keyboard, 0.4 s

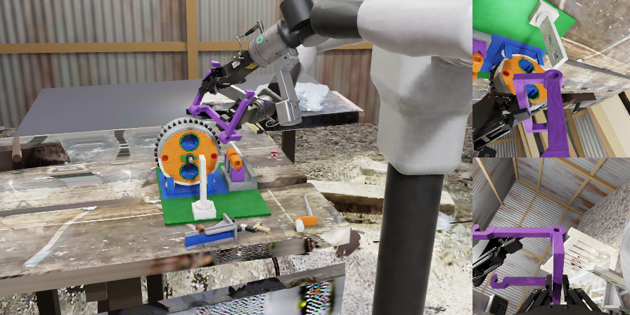R -29 337 1088, -44 -8 -90, -43 89 13, 12. L -55 261 1072, -70 57 43, -63 -20 -75, 23. Camera 531, 0 36 93, 100 0 0

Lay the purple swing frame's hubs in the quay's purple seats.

R> x12 L> a6 f5 w3 x1
